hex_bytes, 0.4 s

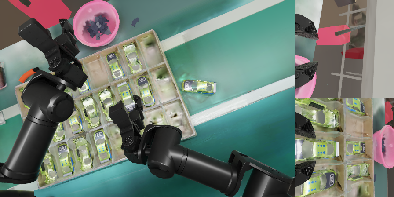R -166 694 75, -26 69 67, 93 0 36, 52. L -387 528 314, -49 38 78, 85 0 53, 49. Camera 727, -12 99 11, 99 12 0

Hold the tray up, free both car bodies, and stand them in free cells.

8617FE7987F97FB7FA49680080080080080080075C
